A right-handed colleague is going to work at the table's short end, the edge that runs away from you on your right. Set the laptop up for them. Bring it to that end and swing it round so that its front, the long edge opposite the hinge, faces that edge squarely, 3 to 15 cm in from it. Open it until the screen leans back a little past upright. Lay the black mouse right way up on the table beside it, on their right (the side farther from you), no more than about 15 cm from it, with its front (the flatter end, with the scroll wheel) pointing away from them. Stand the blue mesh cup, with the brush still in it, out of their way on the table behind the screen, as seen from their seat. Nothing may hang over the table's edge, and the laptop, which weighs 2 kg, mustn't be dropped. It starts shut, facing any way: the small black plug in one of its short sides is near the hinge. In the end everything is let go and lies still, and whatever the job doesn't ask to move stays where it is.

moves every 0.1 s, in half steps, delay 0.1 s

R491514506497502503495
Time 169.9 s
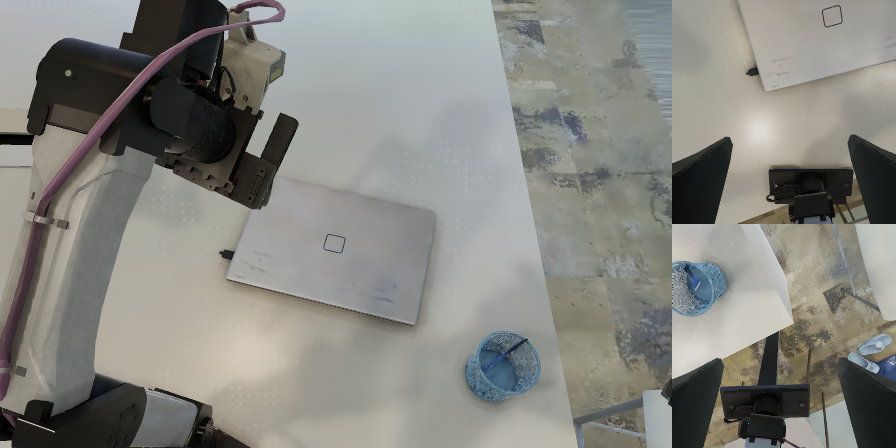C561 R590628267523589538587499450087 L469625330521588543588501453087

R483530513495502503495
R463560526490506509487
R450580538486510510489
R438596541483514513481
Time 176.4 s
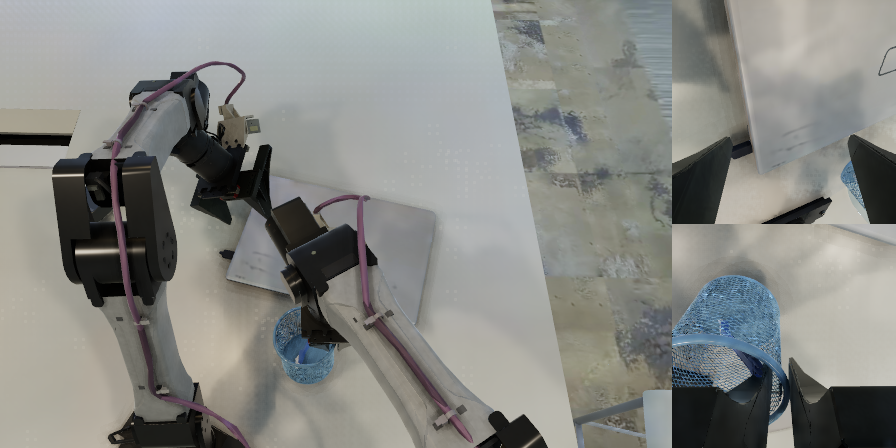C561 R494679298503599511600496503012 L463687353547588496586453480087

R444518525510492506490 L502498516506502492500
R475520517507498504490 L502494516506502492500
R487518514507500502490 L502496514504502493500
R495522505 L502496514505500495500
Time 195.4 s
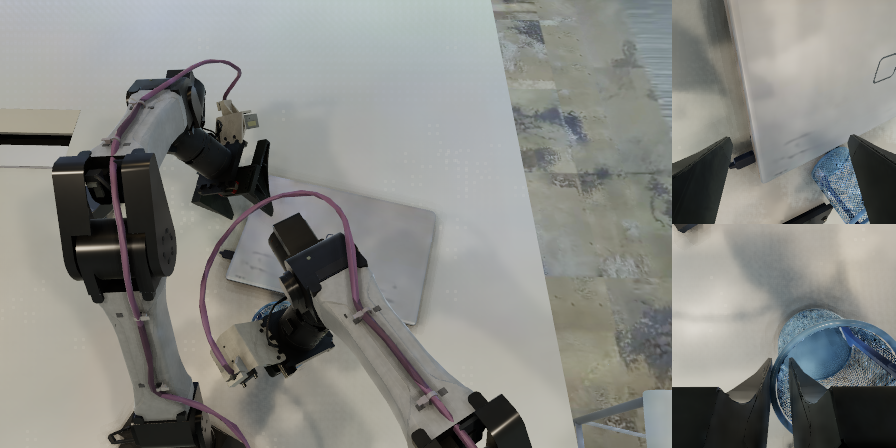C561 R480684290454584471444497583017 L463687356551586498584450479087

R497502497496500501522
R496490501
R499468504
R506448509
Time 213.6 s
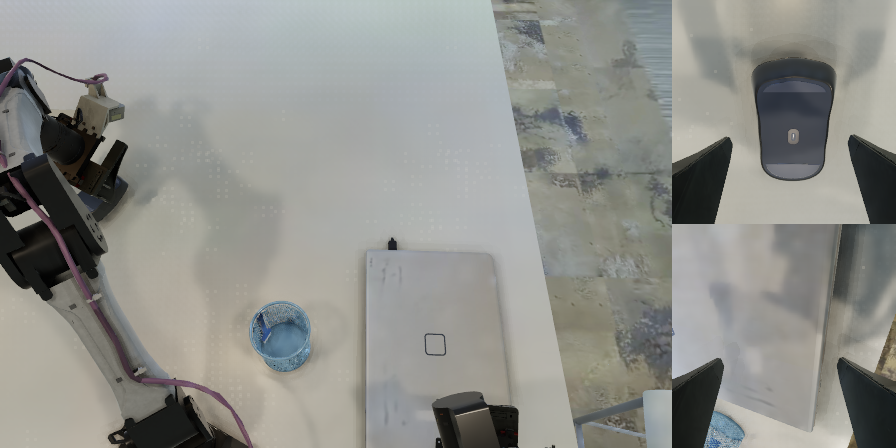C561 R538694266518591536493538408087 L391691371514596525588500452087

L512548499496504499500
L511532501
L510524506
L510520506
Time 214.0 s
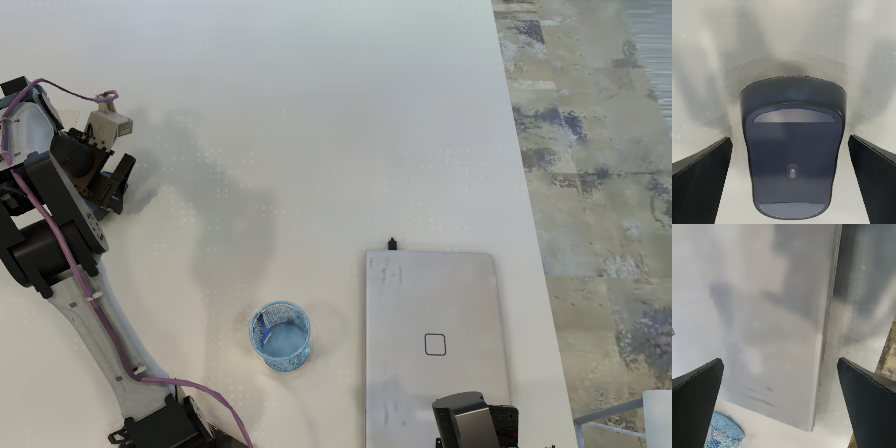C561 R538694266518591536493538408087 L391700371514596523588499452087

L509520504
L511516503500504500460
L512516499498504499460
L500500500500500500500
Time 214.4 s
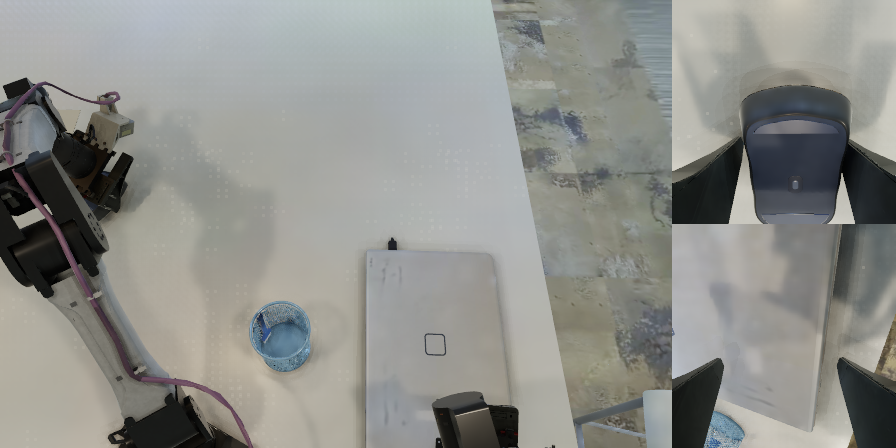C561 R538694266518591536493538408087 L391701371513596525588500452066

L500500500500500500508
L500498500500500500508
L502496501500500500506
L504498501
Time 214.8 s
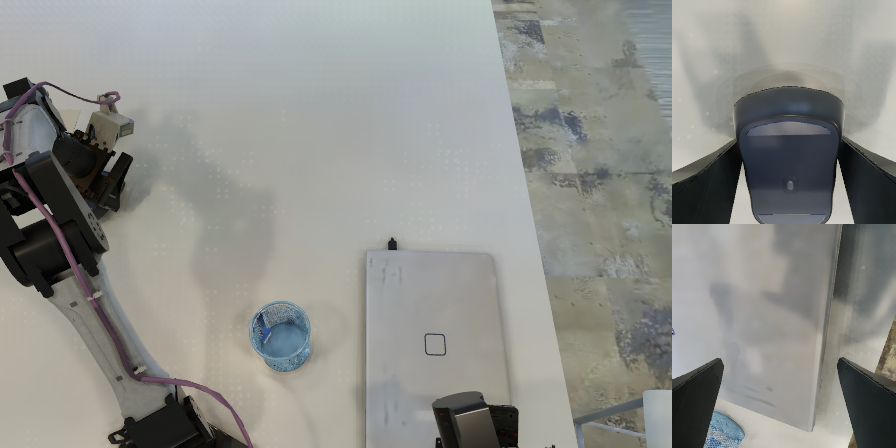C561 R538694266518591536493538408087 L391700372513596525588501452069

L502498501
L502496501
L502496501
L504496501
L504498501
L504498501
L504496501500500500460
L504494501500500500460
L502494501500500500460
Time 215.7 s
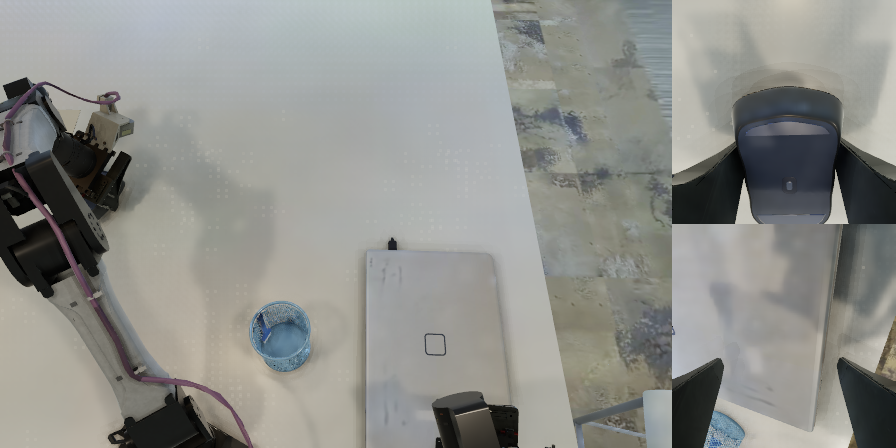C561 R538694266518591536493538408087 L391700372513596525588501452062

L502494499500500500460
L502494501500500500460
L504494501
L502472501
L502452501
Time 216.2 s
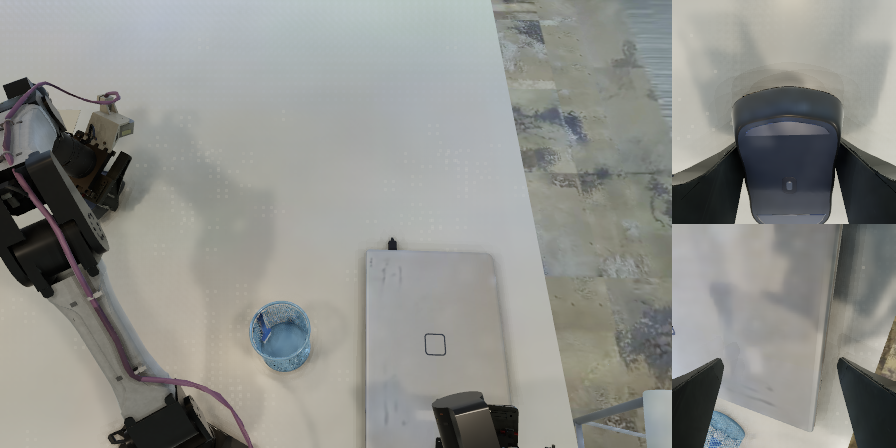C561 R538694266518591536493538408087 L391700371513596525588500452063

L518410504499500498490
L528374513504500499490
L571382512501496489490
L617404513499492480490
